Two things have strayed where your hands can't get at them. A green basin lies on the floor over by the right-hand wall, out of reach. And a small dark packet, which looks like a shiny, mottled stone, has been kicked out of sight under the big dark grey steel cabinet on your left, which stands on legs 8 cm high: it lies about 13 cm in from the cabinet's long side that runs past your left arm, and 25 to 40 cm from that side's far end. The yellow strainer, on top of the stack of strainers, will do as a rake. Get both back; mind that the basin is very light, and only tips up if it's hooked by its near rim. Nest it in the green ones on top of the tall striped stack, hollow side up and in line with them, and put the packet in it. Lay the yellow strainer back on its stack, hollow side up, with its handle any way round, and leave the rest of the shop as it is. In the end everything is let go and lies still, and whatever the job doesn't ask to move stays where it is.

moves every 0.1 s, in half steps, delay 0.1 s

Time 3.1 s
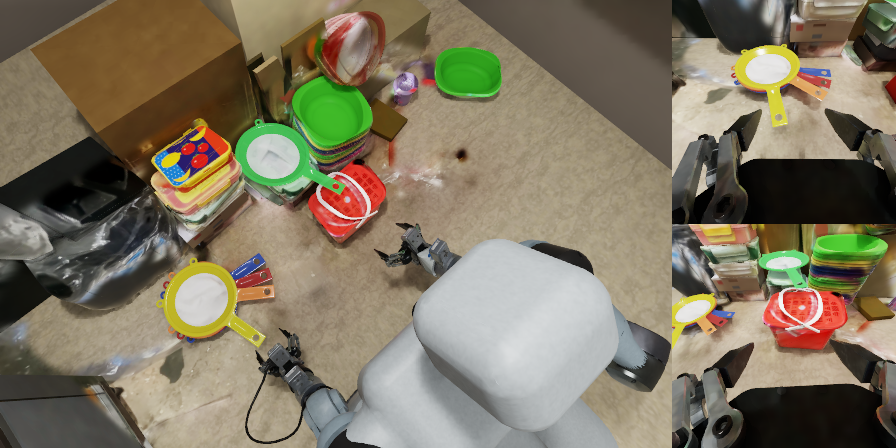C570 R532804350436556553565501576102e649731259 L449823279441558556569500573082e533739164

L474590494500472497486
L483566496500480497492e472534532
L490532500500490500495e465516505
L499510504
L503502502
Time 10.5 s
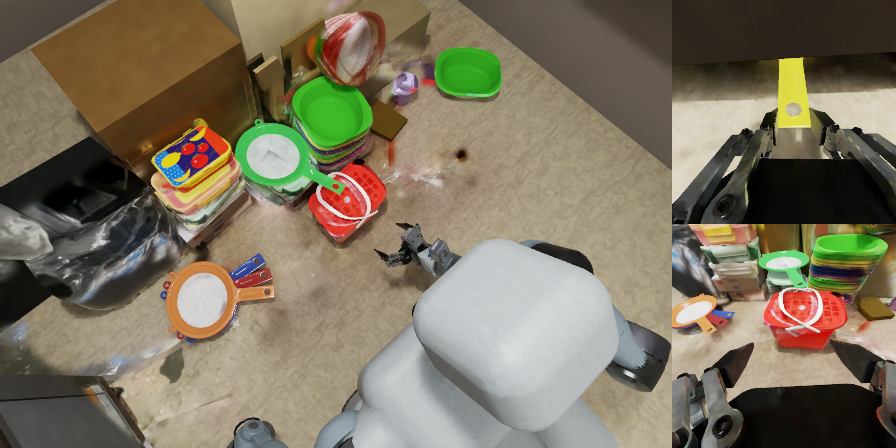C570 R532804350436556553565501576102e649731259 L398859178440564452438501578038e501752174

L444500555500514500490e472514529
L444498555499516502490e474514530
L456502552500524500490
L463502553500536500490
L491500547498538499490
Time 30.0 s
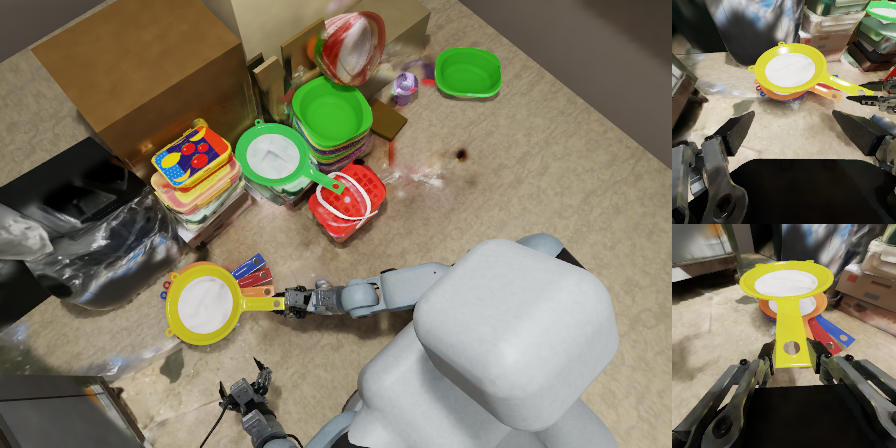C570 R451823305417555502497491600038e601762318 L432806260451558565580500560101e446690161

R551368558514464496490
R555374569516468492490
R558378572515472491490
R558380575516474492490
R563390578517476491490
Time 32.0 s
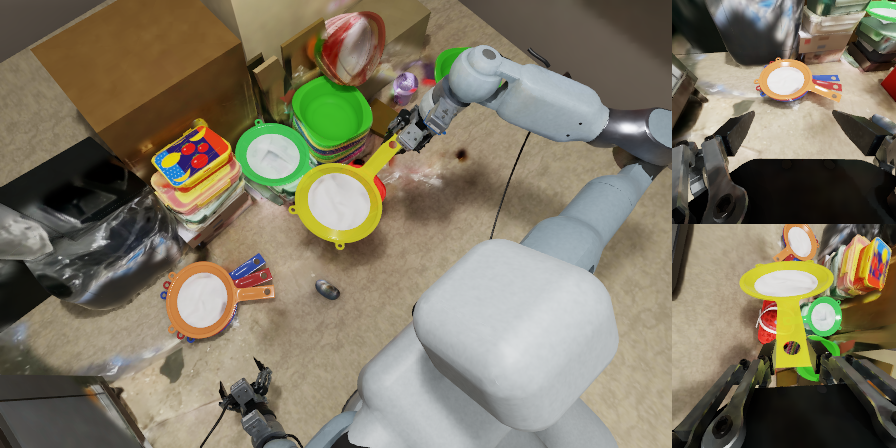C570 R532737385456590501422462550038e648684354 L432806260451558565580500560101e446690161

R601466598525494492490
R602474597523496490490
R604484598525498492490
R602490599527498491490
R605504599527498488490
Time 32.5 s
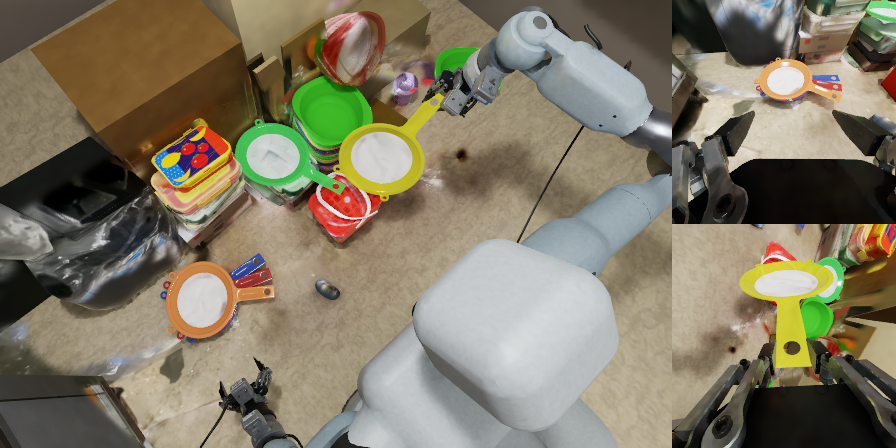C570 R557730411463591521416458535038e657676344 L432806260451558565580500560101e446690161

R601514598527498488490e520446459
R601526598530500485490e516442464
R601534598532502482490
R589546594533502481490
R589554594535504479490
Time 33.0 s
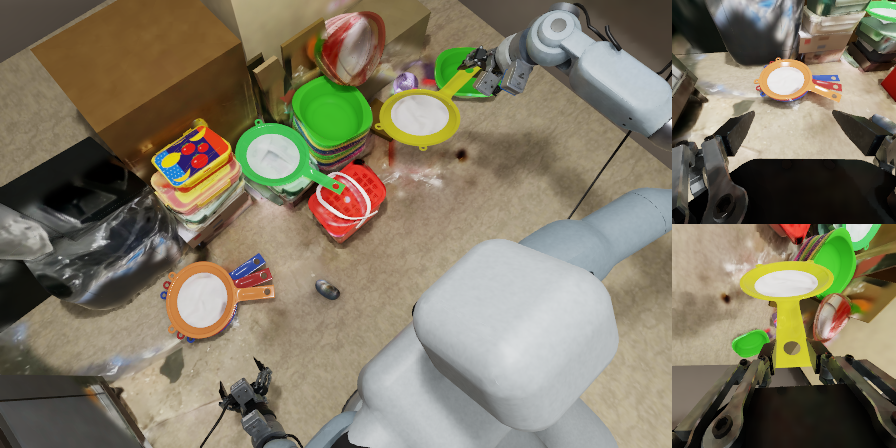C570 R582734438473584547411460521038e661666336 L432806260451558565580500560101e446690161

R579562594533504478490
R578566595534504473490
R568572598534506473490
R565578595534506473490
R560580599534506471490
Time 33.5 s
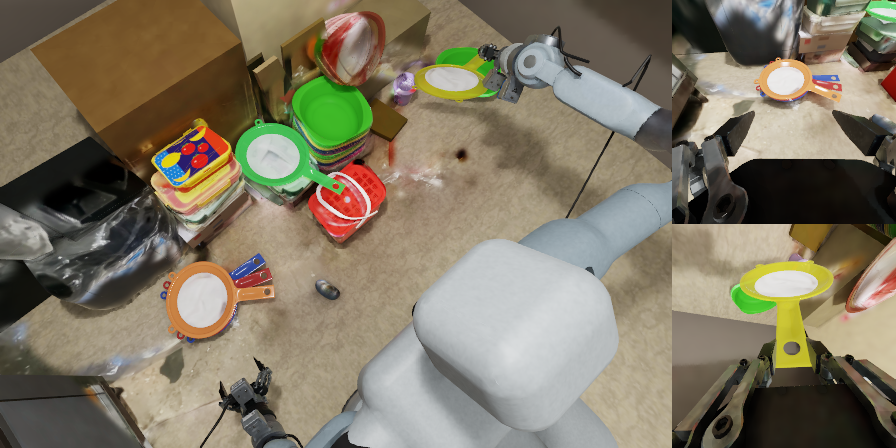C570 R602749466493566575404475513038e657671341 L432806260451558565580500560101e446690161

R560582599534508471490
R556582603534508473490
R557582605534508471490
R549564580526508477490
R540546555517508485490e455584518
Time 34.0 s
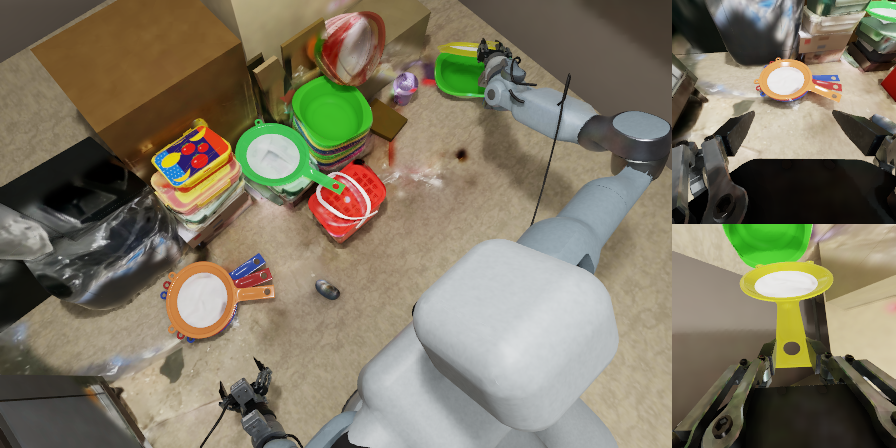C570 R613768492511538592401496513038e646692355 L432806260451558565580500560101e446690161

R529516531511504493490e479548504
R517506508
R509496502
R502496501
R502496501
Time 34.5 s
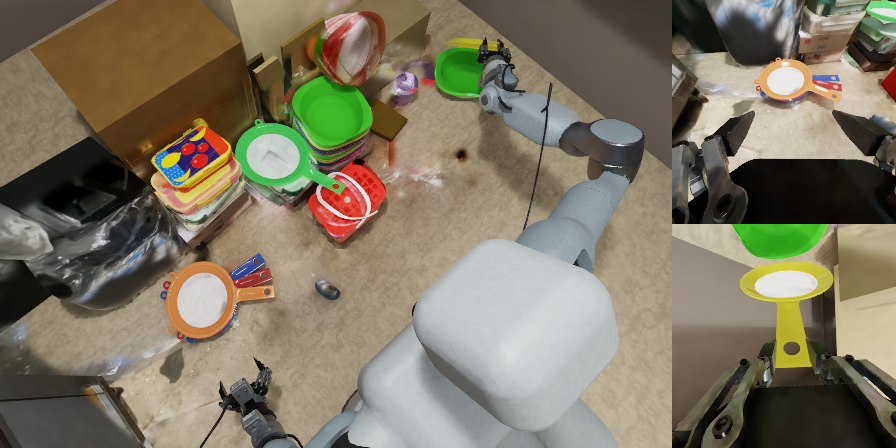C570 R617772498514532594401500515038e641702357 L432806260451558565580500560101e446690161

hold
hold
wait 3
R502514514504500498490
R505528529508500499490
R508550545512502497490
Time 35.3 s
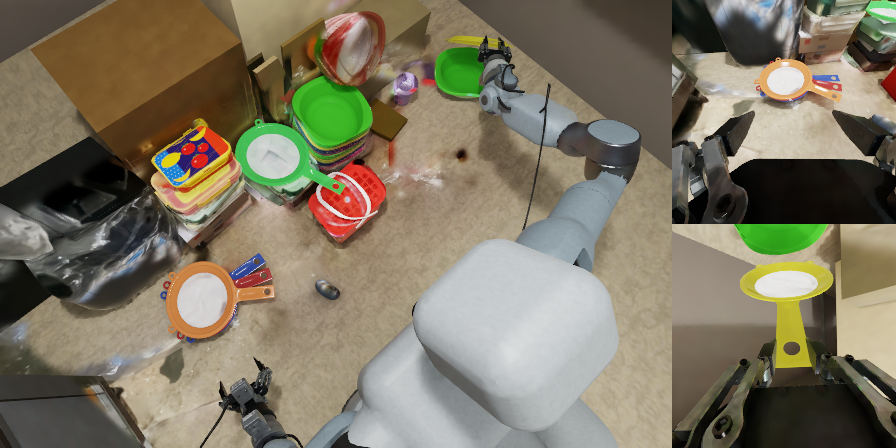C570 R618773500514529595401500515038e638704358 L432806260451558565580500560101e446690161

R516560557517502495490
R517566537511502499490
R523562516504504498490
R519556505
R508556496
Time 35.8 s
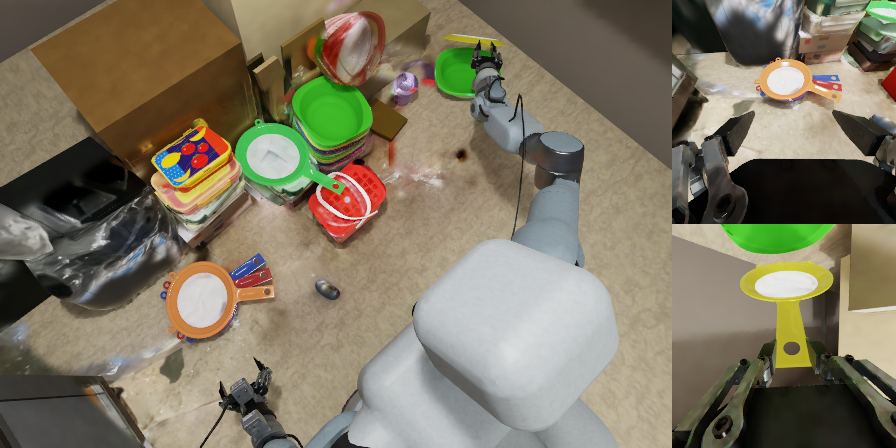C570 R619788508514521597401499514038e621721361 L432806260451558565580500560101e446690161

R505544494
R507530495
R503500490494502501490
R499480482485502503490
R489464463476500504490
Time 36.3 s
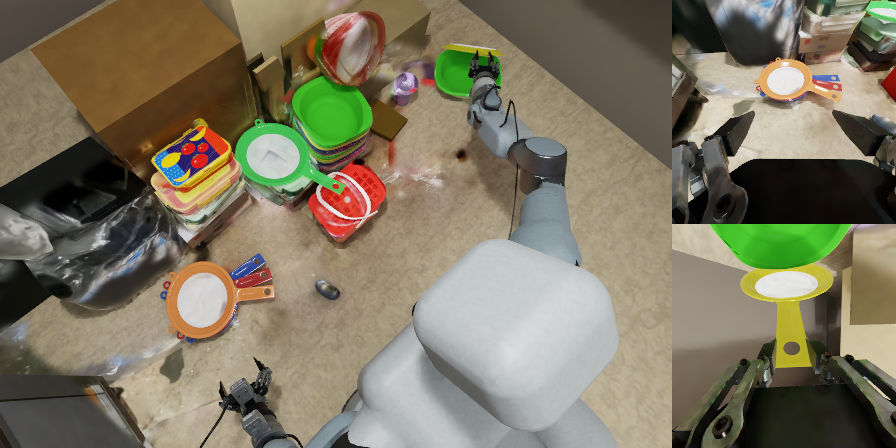C570 R620795506516524596401500516038e618724360 L432806260451558565580500560101e446690161

R474460446469500506490
R463468427474502507490
R465474416479506507490
R466492404481508505490
R472490404483510505490
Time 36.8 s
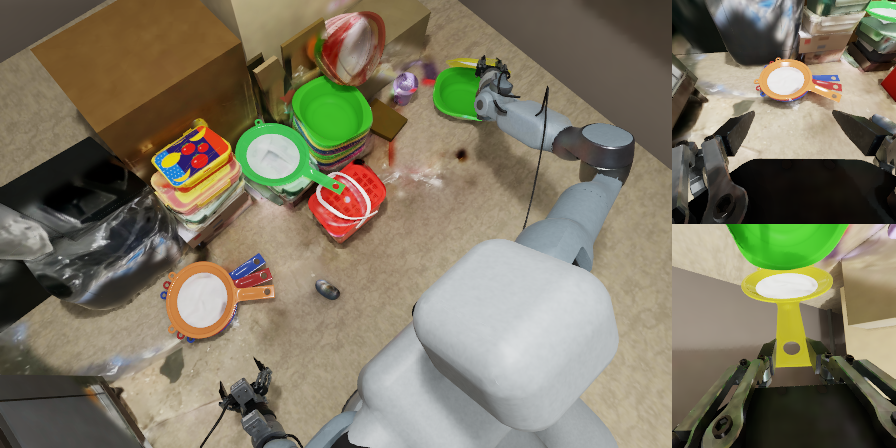C570 R620786490521544587403500524038e640704357 L432806260451558565580500560101e446690161

R476494402486510504490
R478494403489510504490
R482500401490510503490
R482502401493510502490
R483504399493510502490
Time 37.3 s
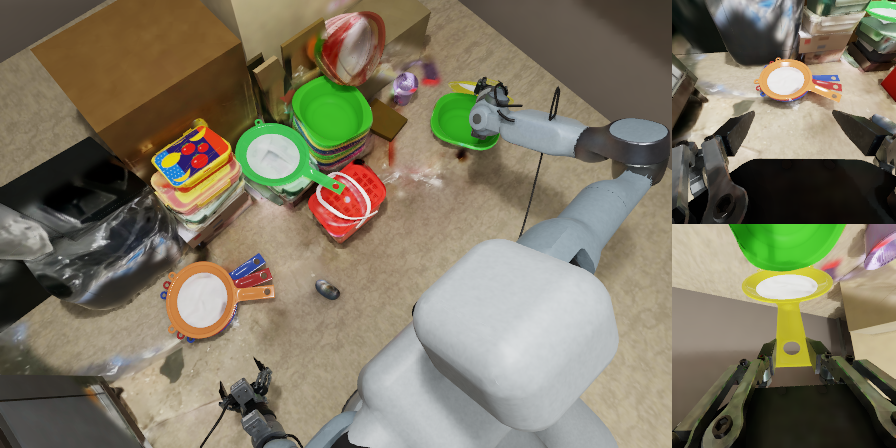C570 R618783466530553579407500536038e648692353 L432806260451558565580500560101e446690161

R484508398493510502490
R486508399494510501490
R487510398494508501490
R488508419496506502490
R491508441497504500490
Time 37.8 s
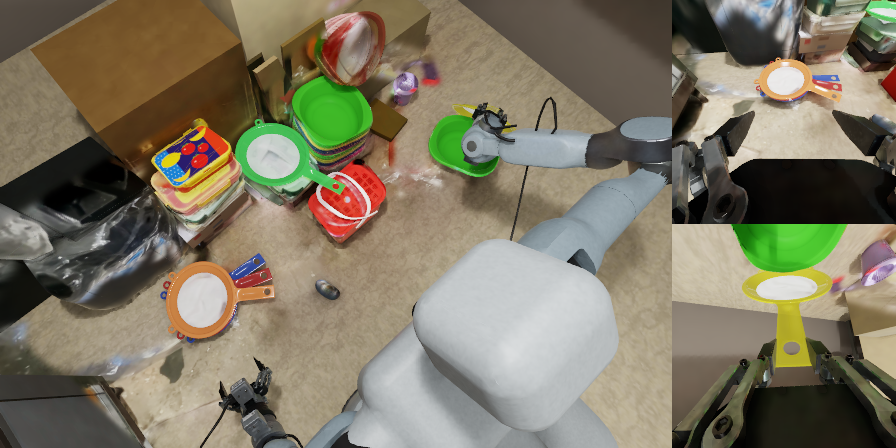C570 R616783443537556574411499545038e651686351 L432806260451558565580500560101e446690161

R495504471
R497504488
R501504496
R501504496
R501504496
R501504496
R501504496
R501504496
R500502497
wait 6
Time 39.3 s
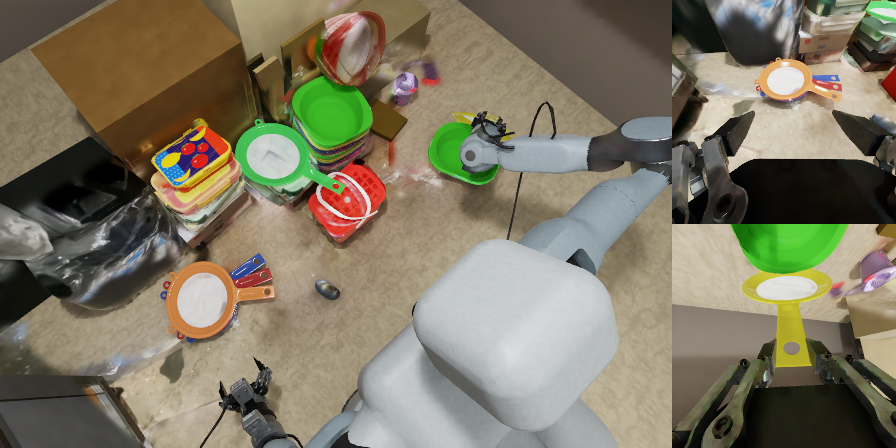C570 R615784437538556574411500546038e651685351 L432806260451558565580500560101e446690161

hold
R504480508
R508458516
R512420533500500503490
R512398543
R500372541493492518490
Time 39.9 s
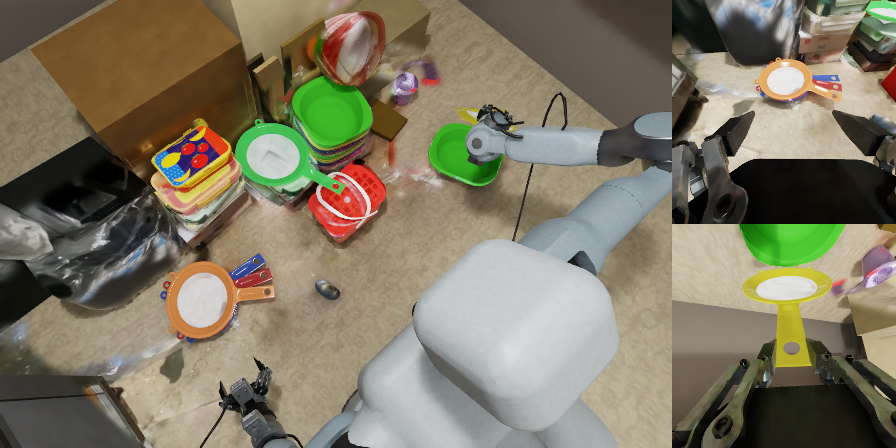C570 R618774440538558572412501547038e653677347 L432806260451558565580500560101e446690161

R485366529481484533490
R464354510482482545490
R442364487482482555490
R423388462479484552490e514426419
R417402450479488549490e507450439
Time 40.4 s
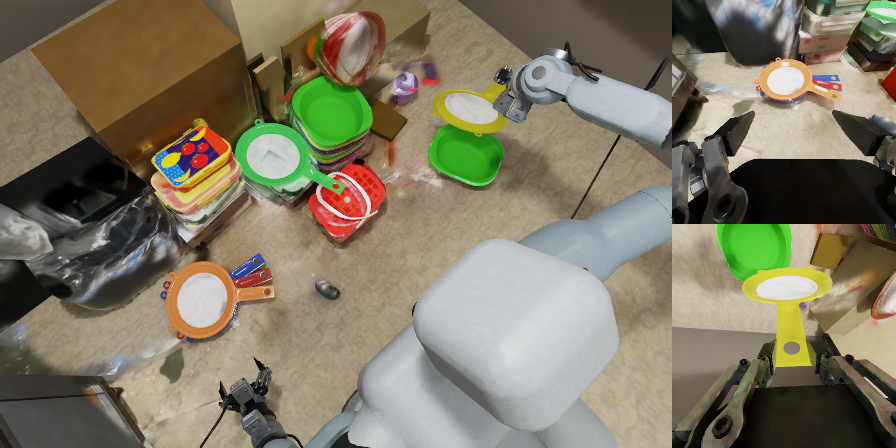C570 R607745438502580559410475536038e660652330 L432806260451558565580500560101e446690161

R405430437478490541490
R402448430477494535490
R394468421477496533490
R396478419479496527490
R393494412477498523490e495496506
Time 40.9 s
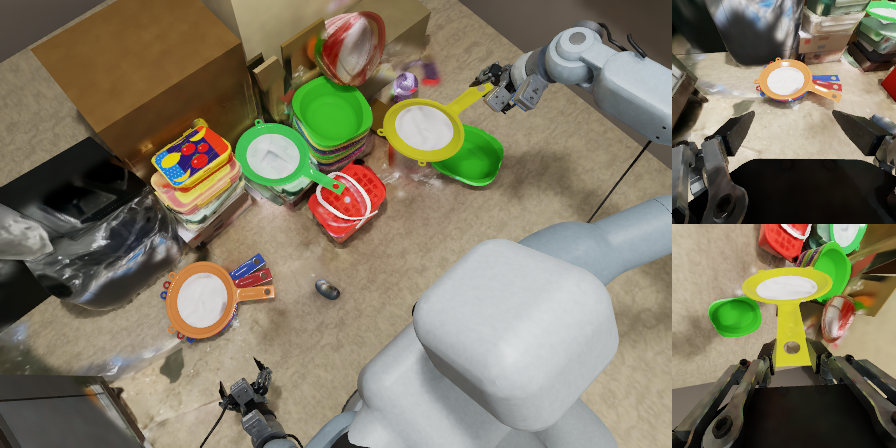C570 R582731418469587538421454540038e662647322 L432806260451558565580500560101e446690161

R391504413478498521490e493498515
R395518411481498518490
R394522408481500518490
R393528407479502517490
R393532410480502515490
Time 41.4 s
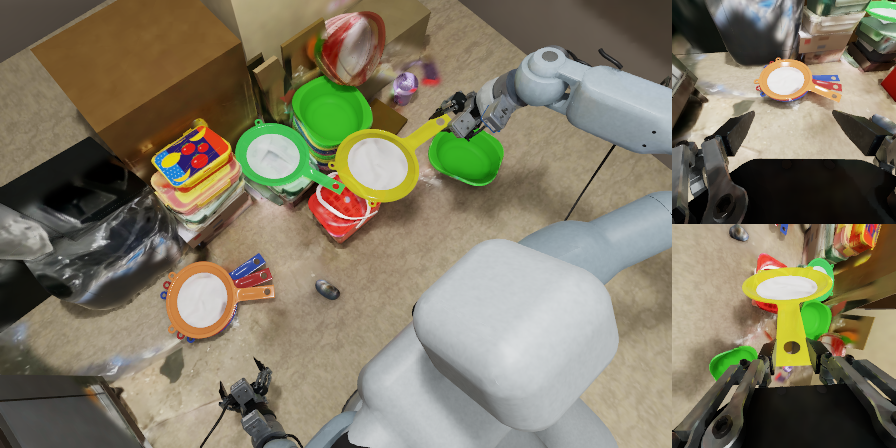C570 R555734395453586521430449551038e661650327 L432806260451558565580500560101e446690161

R394538408482500516490
R397542408482502516490e485546554
R401548409480504515490e479560562
R401552409480504515490
R401554409480504515490
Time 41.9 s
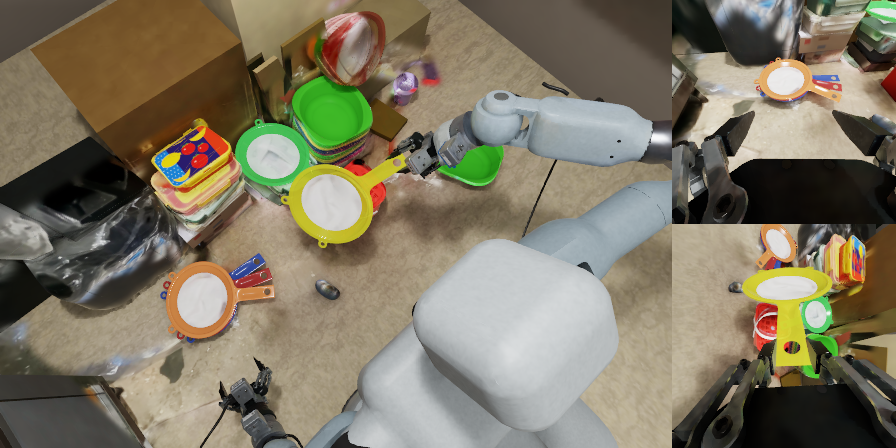C570 R529745373442581509440450562038e657665340 L432806260451558565580500560101e446690161

R403556410480504515490
R405560411480506515490
R406564412479508514490
R408566414479508514490
R408570416482510513490e435650504
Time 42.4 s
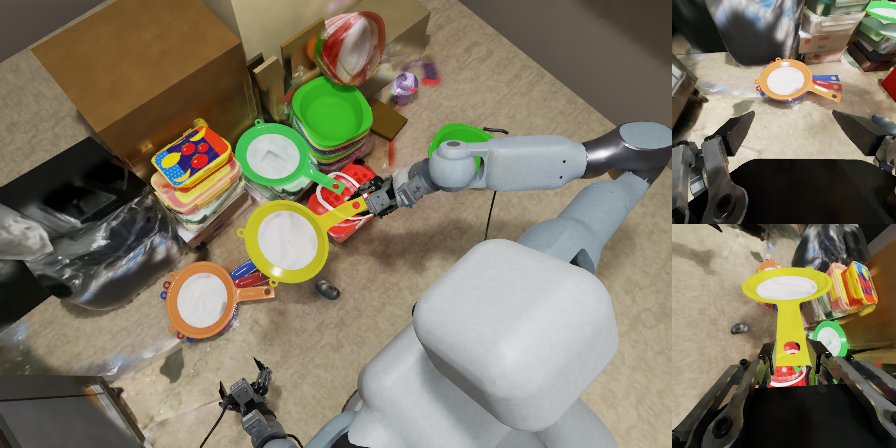C570 R504760351432573499450455574038e646697353 L432806260451558565580500560101e446690161

R414576419480512512490e434646486
R415578417477512513490
R417584424480512512490
R418588427480514512490
R421594426478516511490
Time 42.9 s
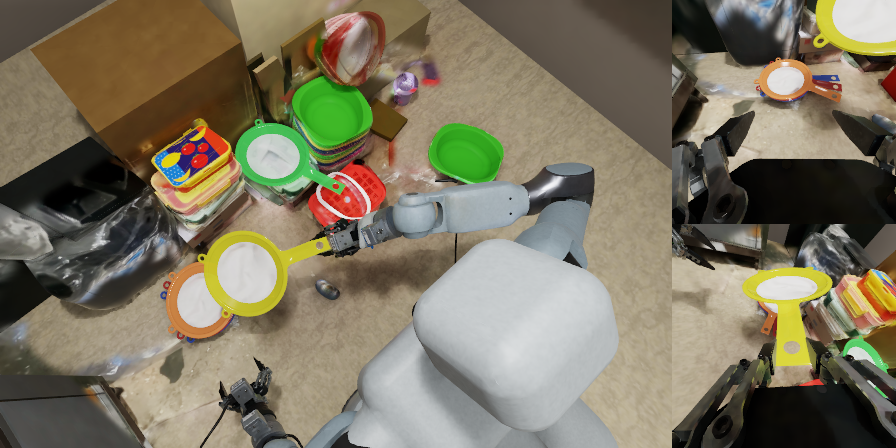C570 R480778330423563495464463586038e629731348 L432806260451558565580500560101e446690161

R422598428480518509490
R424602432481520511490
R426604433481522511490
R433612439480526509490
R435614440478528508490
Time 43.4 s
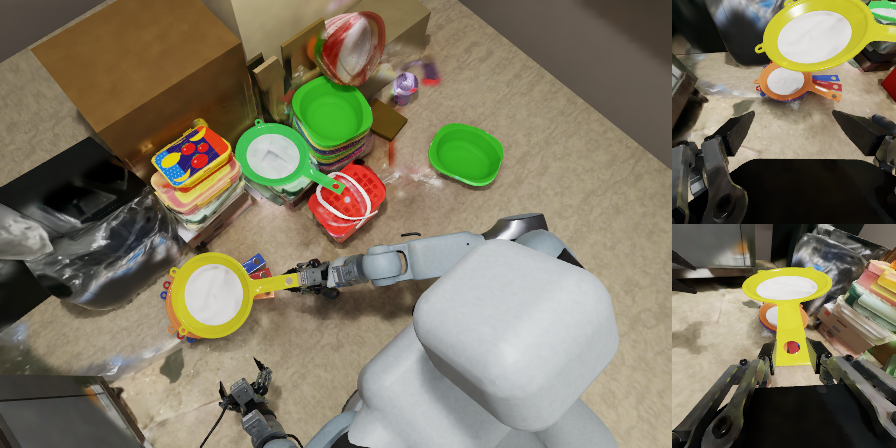C570 R459801312415552499485476596038e613755327 L432806260451558565580500560101e446690161

R443620447479530507490
R446620452479532507490
R459620462479532504490
R467618471480532502490
R479604488487524500490
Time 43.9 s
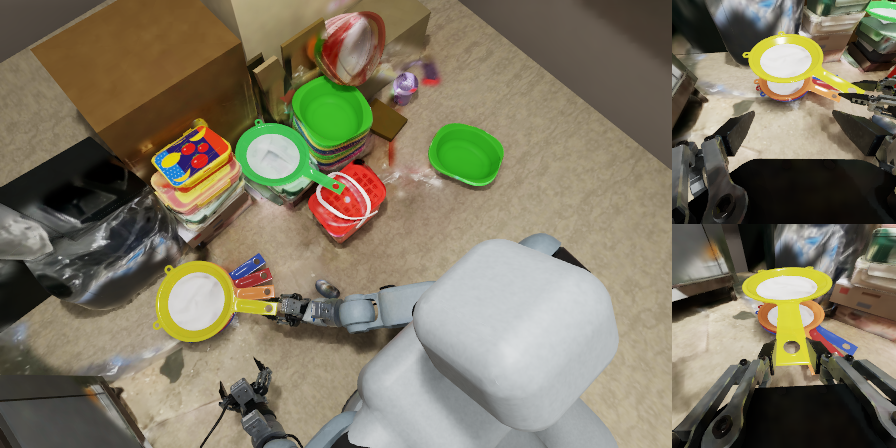C570 R443826300412545514513495599038e597766301 L432806260451558565580500560101e446690161

R488592493494512498490e444504486
R495576506500506497490e453500514
R494562508
R493546505
R498536503
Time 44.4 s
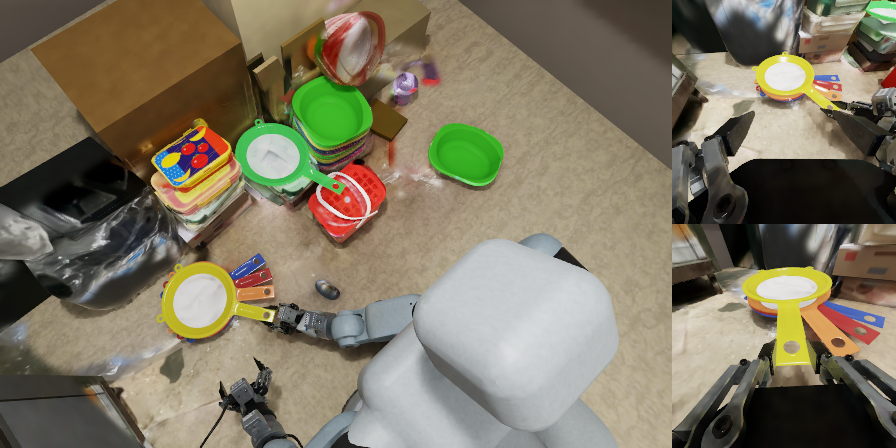C570 R440844299413545520522500598038e584767296 L432806260451558565580500560101e446690161

R499518502500500500517e484498513
R499506502500500500517e493498515
R499500504501500498514
R503504505501502498505
R502502504
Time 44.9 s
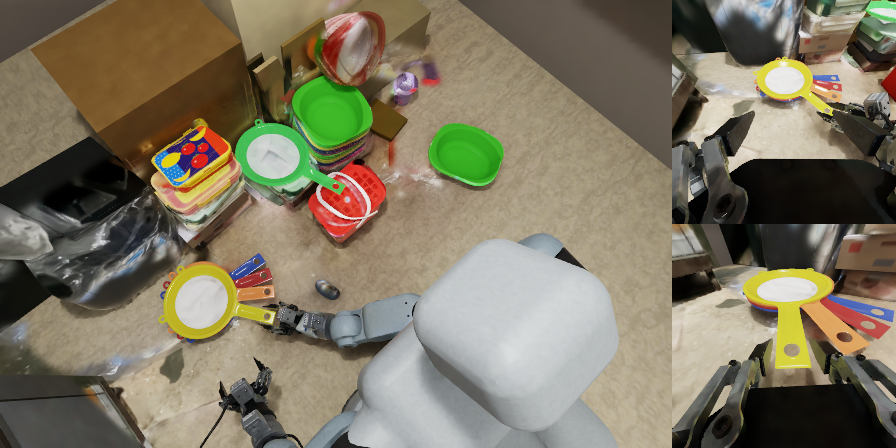C570 R439847299413545519522500598053e581767297 L432806260451558565580500560101e446690161

R502504501
R502504501
hold
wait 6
R515484497
R529468492
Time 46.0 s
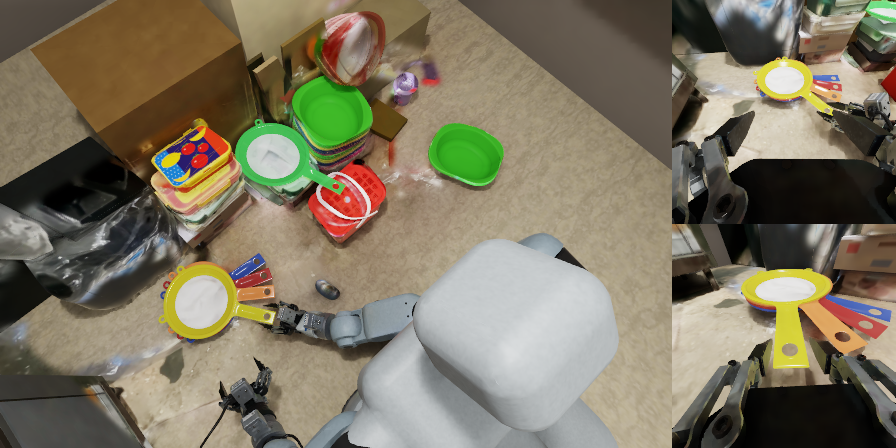C570 R440847299413545520522499597054e583767298 L432806260451558565580500560101e446690161

R549440493
R561420495e591492537
R570402525e602482555
R569392548
R573392569
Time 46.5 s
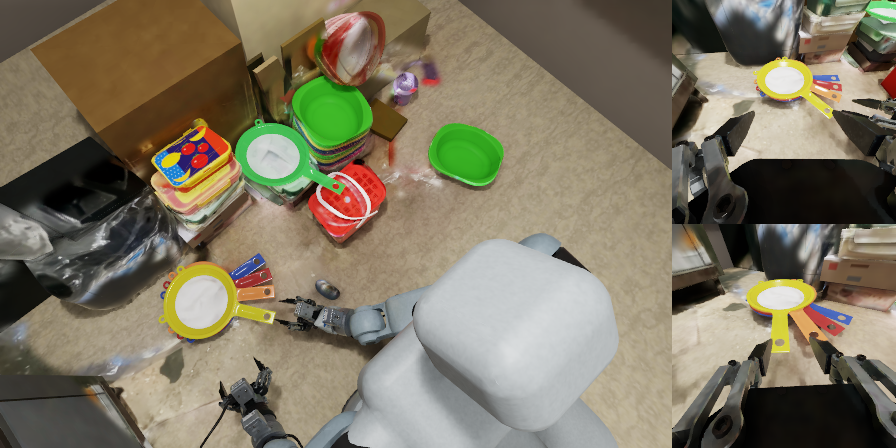C570 R455832302414547520522499597054e603764306 L432806260451558565580500560101e446690161

R575396573
R581404575
R584410574
R590420577
R594426578502498501500e599418536
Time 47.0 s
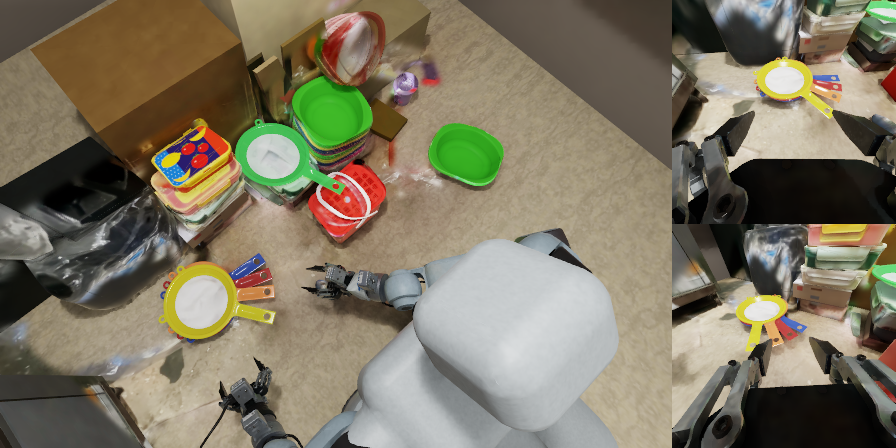C570 R477810322414546520523499597054e628750320 L432806260451558565580500560101e446690161

R600438580503500500500e596408530
R604446581
R607458580503502500500
R609466579
R613478577504502498500
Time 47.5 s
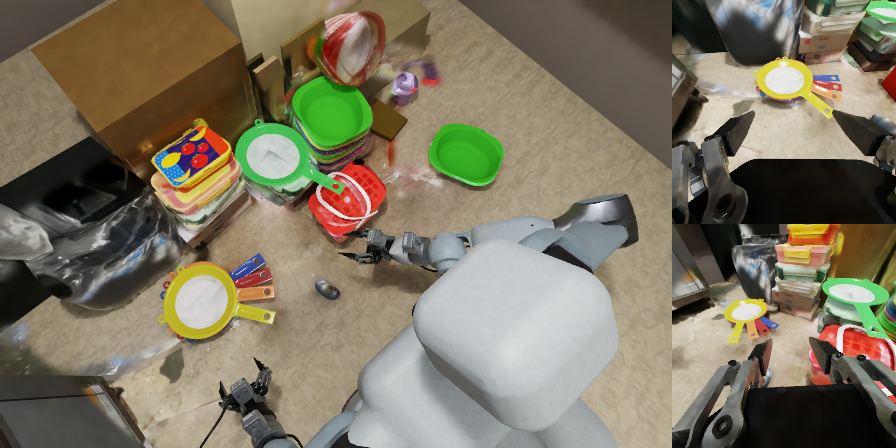C570 R504797344414546522524498597054e650724332 L432806260451558565580500560101e446690161

R616488579505502497500
R618500576505502494500
R620512578503504492500e503386541
R619520575503504492500e493406535
R621528576506504492500
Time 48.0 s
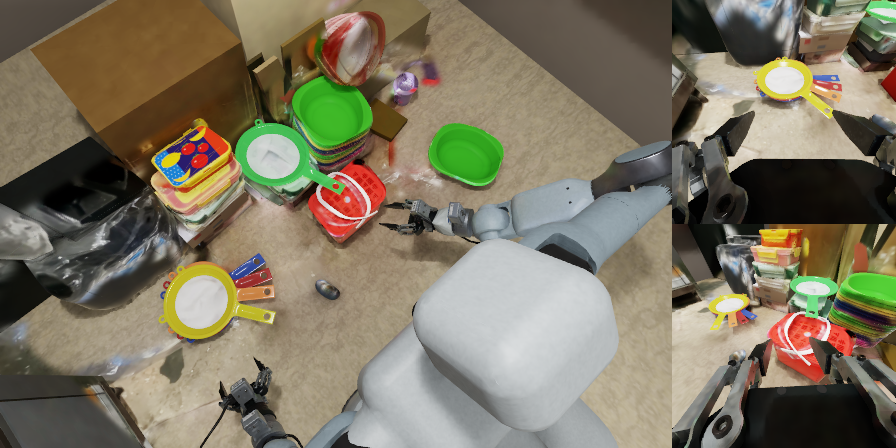C570 R534795364416546527527494596054e656693344 L432806260451558565580500560101e446690161

R623536577505504491500
R624542576504506488500
R622548574506506487500
R619552572504506488500
R617558575506508487500
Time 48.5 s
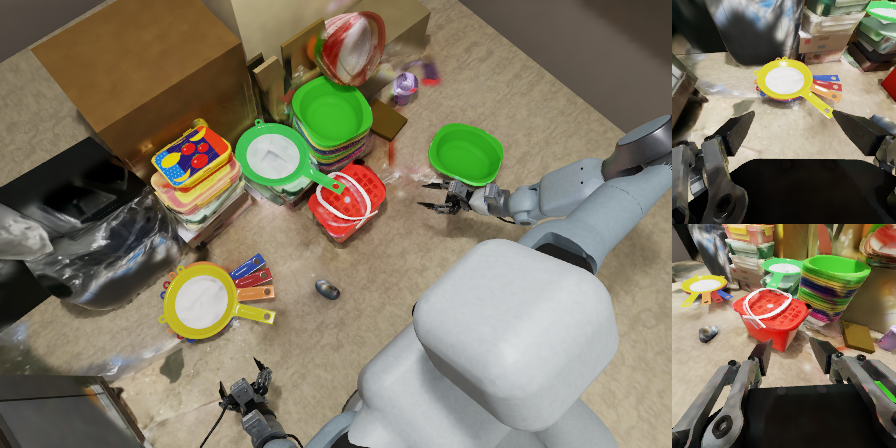C570 R563804383421551533531488594054e653682349 L432806260451558565580500560101e446690161

R617560575507510485500
R612562574505512484500
R610566577507512482500
R601568578505512478500
R597568580504514475500
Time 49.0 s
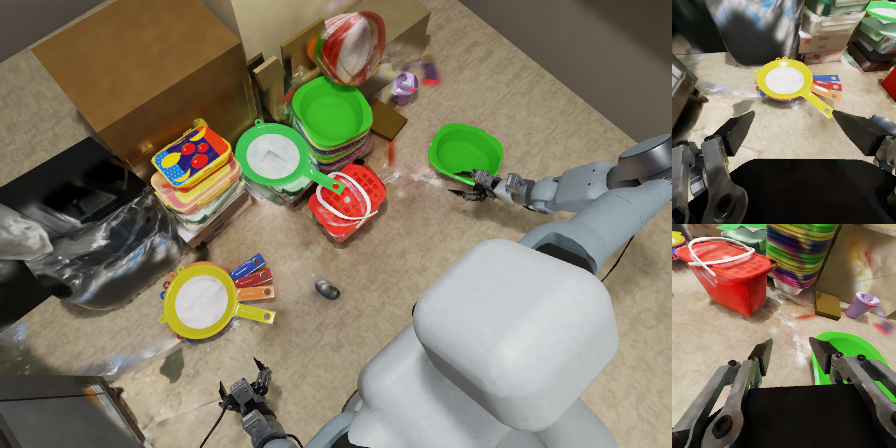C570 R592821401433561542537479590054e656690343 L432806260451558565580500560101e446690161

R569546565505512481500e511544470
R545532546501510486500e509534476
R520512526501504493500
R504500511
R498498503
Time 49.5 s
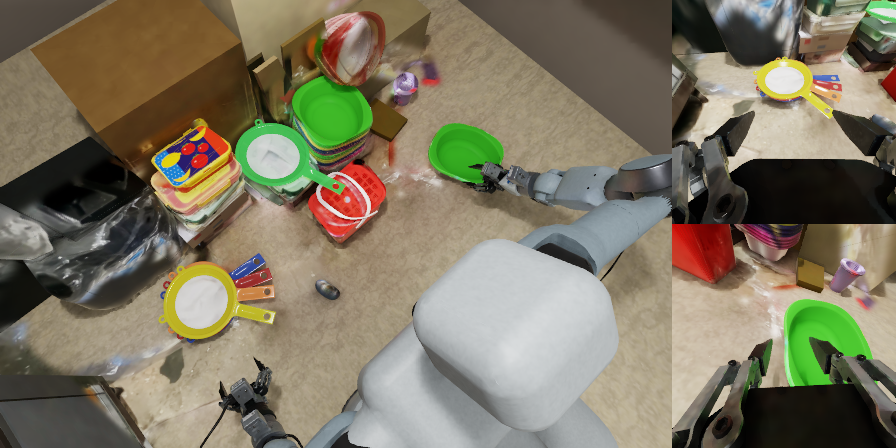C570 R605831412445569547541472587054e658699338 L432806260451558565580500560101e446690161

hold
hold
R497498500
R497498500
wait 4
R491514505500502500500
R486528512500504503500
R482542516
R484552523500506500500
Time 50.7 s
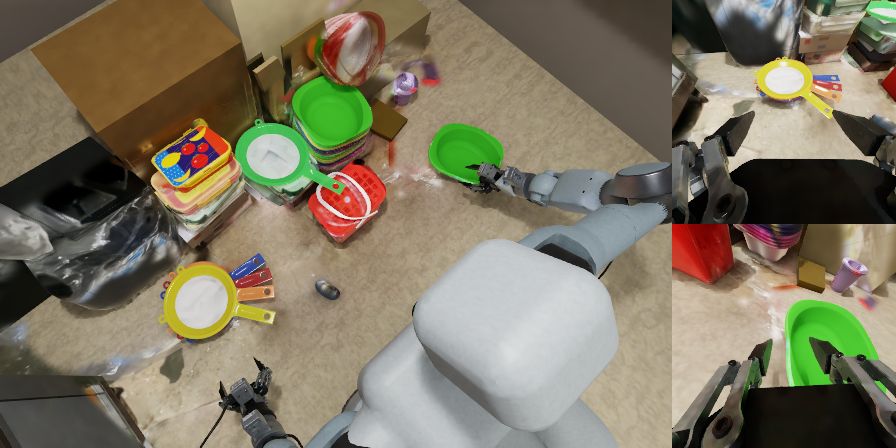C570 R603835413444568548541473587054e658705336 L432806260451558565580500560101e446690161

R484550523500506500494
R485544519502502501494
R494534513501502498494
R497524510
R499512507500500500460
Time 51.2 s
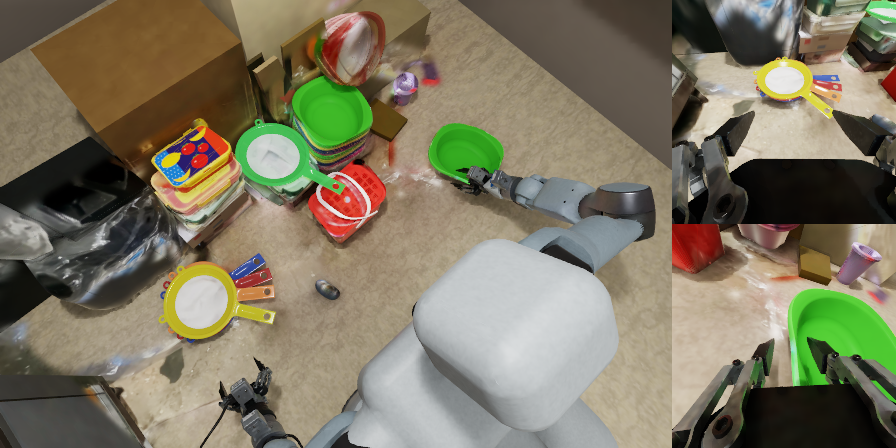C570 R599846417446568549544473586048e653719332 L432806260451558565580500560101e446690161

R502506501500500500460
R504502501500500500465
R501502498500500500484
R501502498500500500487
R501502498500500500487
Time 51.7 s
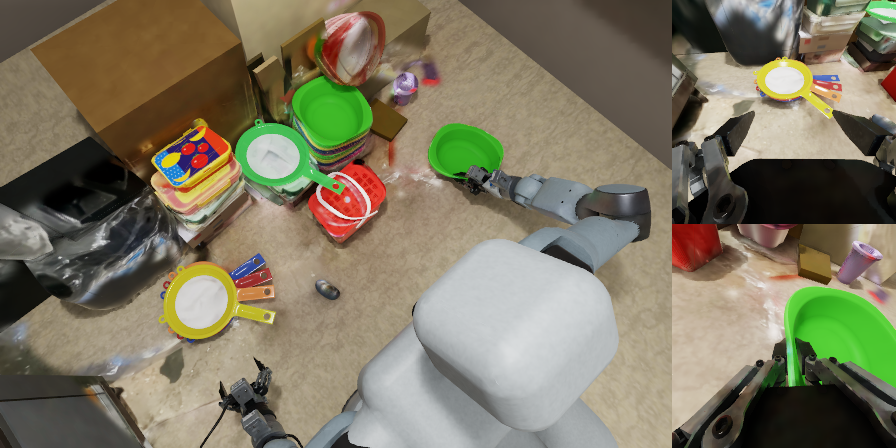C570 R599846418445568549543473586013e653720332 L432806260451558565580500560101e446690161

R501502498500500500487
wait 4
R498488499
R496472499
R490448503
R485434503
R482432501
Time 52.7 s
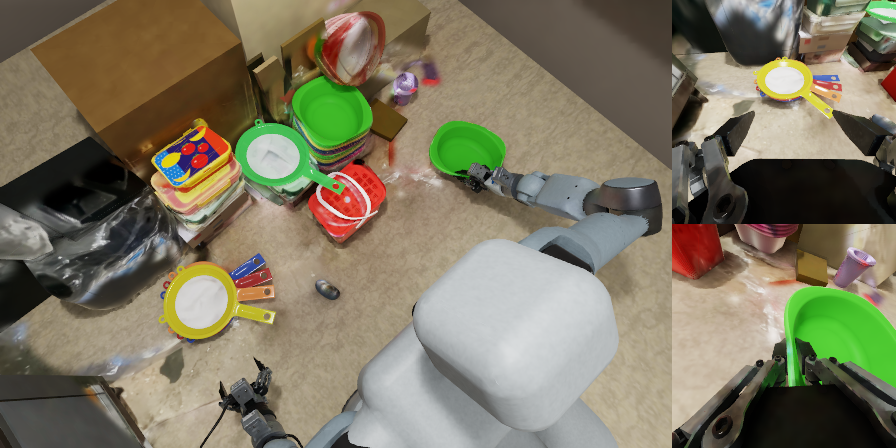C570 R599840418446568549544473586013e655713334 L432806260451558565580500560101e446690161

R480434497
R484448498
R487462497
R491482495
R494492498
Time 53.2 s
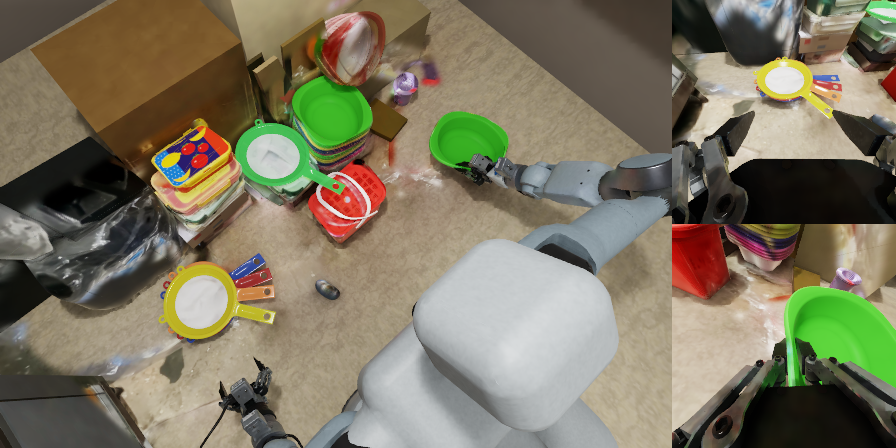C570 R596827418446568549544473586013e657699339 L432806260451558565580500560101e446690161

R497496500
R498496503
R498496503
R498496503
R498496503
R498496503
R498496503
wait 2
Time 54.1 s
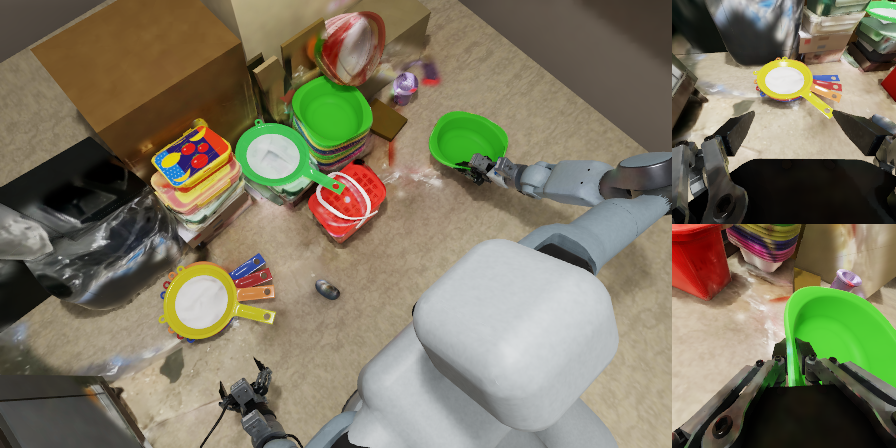C570 R596827418445568549543473586013e657698340 L432806260451558565580500560101e446690161

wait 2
R477490490504506501490
R457480481506512502490
R423468459505512507490
R408456452508514509490
R400446446508512509490
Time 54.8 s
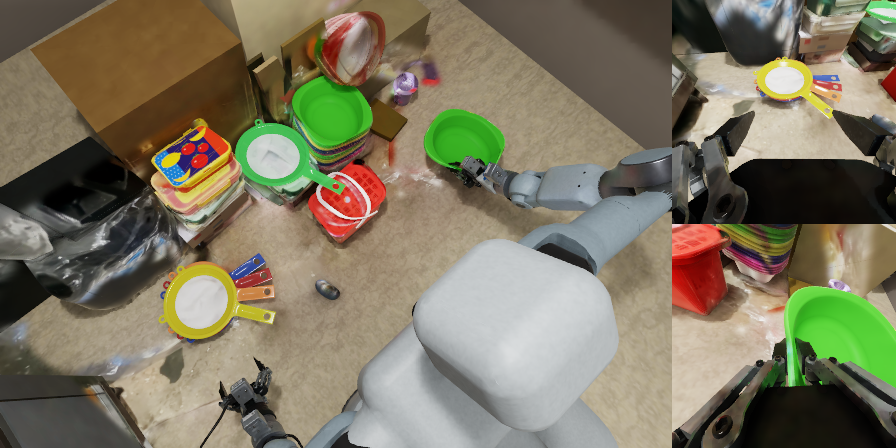C570 R587821415450563559552468579013e657696340 L432806260451558565580500560101e446690161

R402444443507510508490
R403440448505508507490
R402438450505506507490
R401434454505506507490
R401434457505504507490
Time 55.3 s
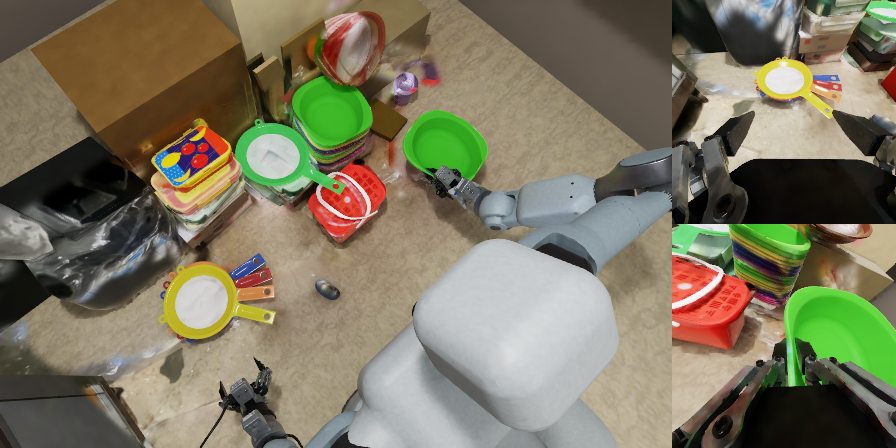C570 R564807403453557568561466571013e658697340 L432806260451558565580500560101e446690161

R402430460505502507490
R403430464502504507490e501564467
R402432466502502507490e492578465
R401428470502502507490
R400430474
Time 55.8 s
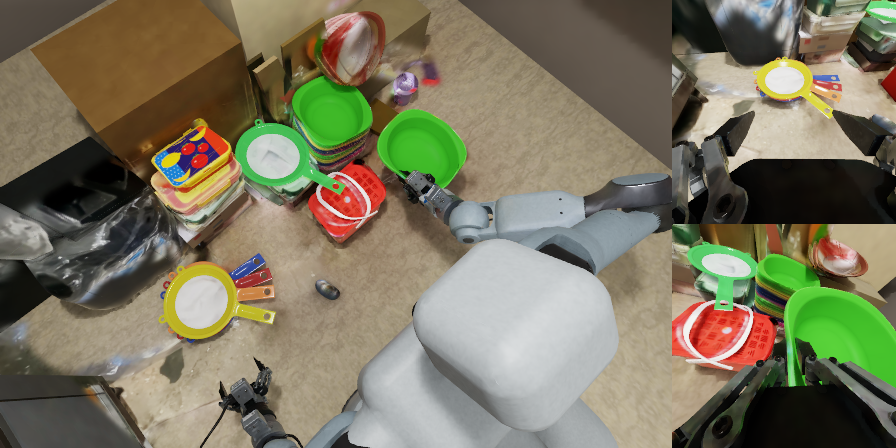C570 R541791394455554571565465568013e656711333 L432806260451558565580500560101e446690161

R395432475499500504490
R394434482498502503490
R392434485496500505490
R389436491493500505490e401576534
R392440498490500503490e390524596
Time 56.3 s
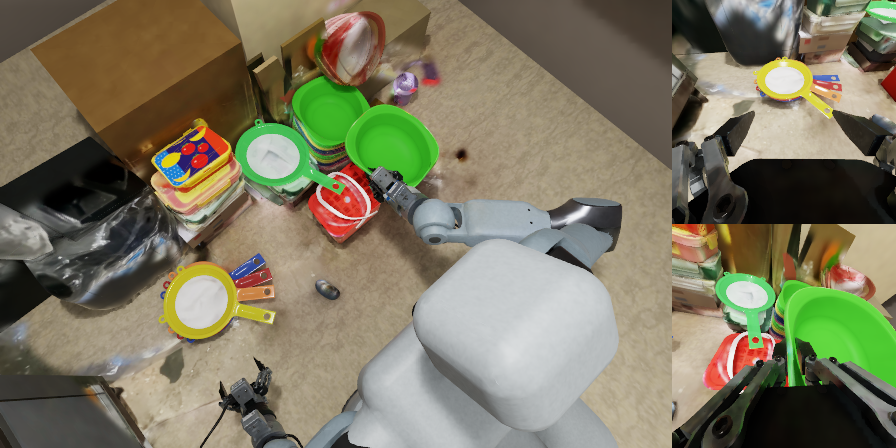C570 R517776389456556570566468568013e641733333 L432806260451558565580500560101e446690161

R385444513490500500490
R388450526490500497490
R390460538483504496490e370452611
R398468551479506494490e373444596
R415476565479510494490
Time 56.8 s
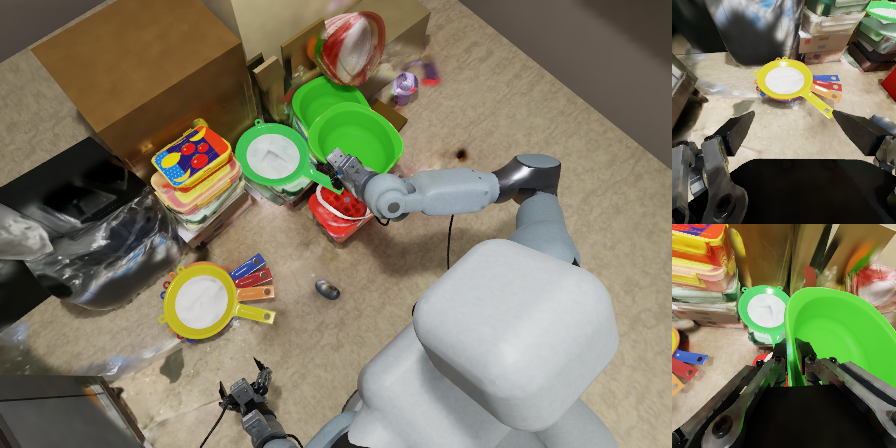C570 R490768392459569559567479571013e611731358 L432806260451558565580500560101e446690161

R429488566479514494490
R445502569475520493490
R451506574471522492490e412440537
R465508582474524494490e425440533
R474506587478526495490
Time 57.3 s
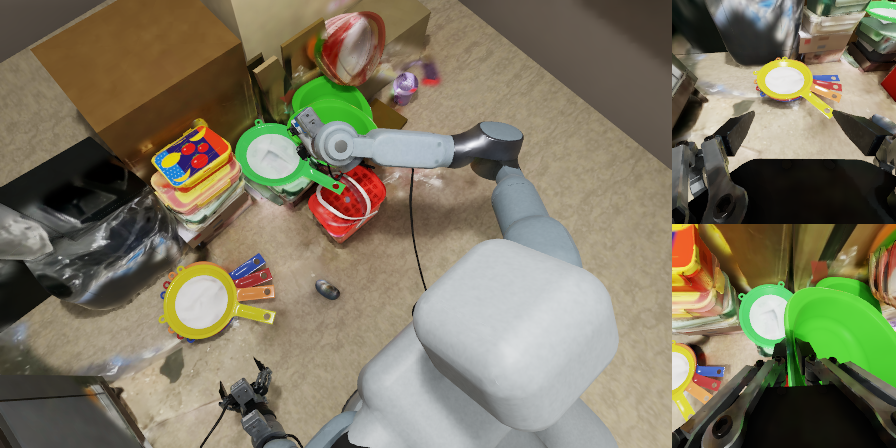C570 R474768406471585545576493564013e587719370 L432806260451558565580500560101e446690161

R485514580486518499490
R490516577493510502490
R500520574498504503490e495450519
R504520572e498452516
R509522569
